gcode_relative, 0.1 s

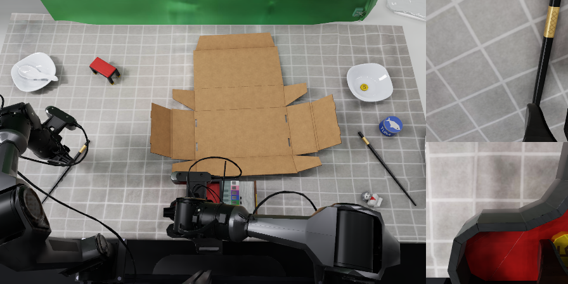R 105 50 79, 18 0 -98, 1 -100 0, 21. L 235 418 61, -8 5 -100, -50 -87 0, 21. Camera 2 2 856, 34 2 -94, 2 -100 -2

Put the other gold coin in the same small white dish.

T1 G91 G1 X0.0 Y0.0 Z0.0 A0.0 B0.0 C0.0 S10.0
